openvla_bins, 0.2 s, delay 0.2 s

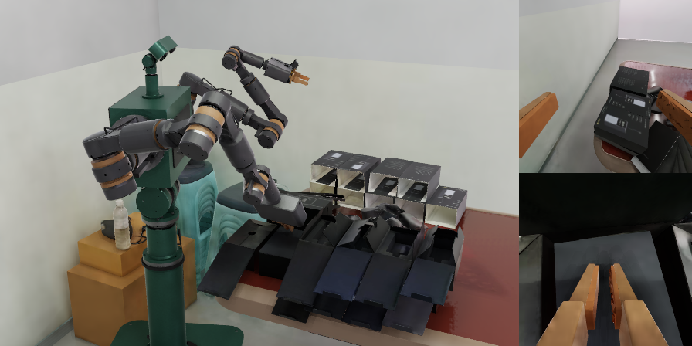R 87 159 1768, 30 58 76, 86 18 -48, 7. L 167 -338 2189, 93 37 2, -12 35 -93, 72. Camera 855, 0 -94 -34

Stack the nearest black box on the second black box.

102 120 124 135 121 126 86 128 128 128 128 128 128 252
